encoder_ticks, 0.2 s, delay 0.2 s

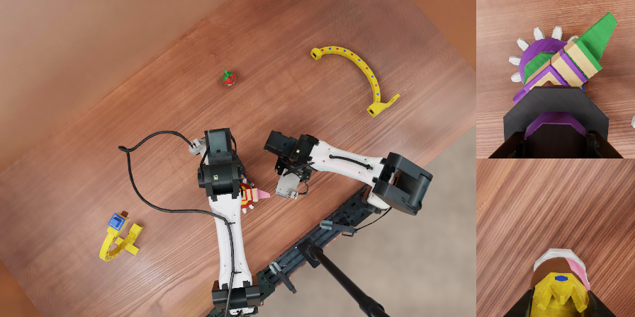R joints 26 94 52 -49 -14 -96, 212 -95 55, -14 21 -97, 84 54 0, 29. L joints -31 110 110 -81 -3 -23, 339 56 222, 15 -4 -99, -13 -99 2, 30. Camera 253 65 1273, 7 -6 -100, -61 -79 0
2345,3120,2642,1492,1884,952,29,1694,3304,3298,1121,2018,1789,30

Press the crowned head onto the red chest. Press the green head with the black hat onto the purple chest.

2345,3120,2642,1492,1884,952,0,1694,3293,3290,1129,2002,1794,0
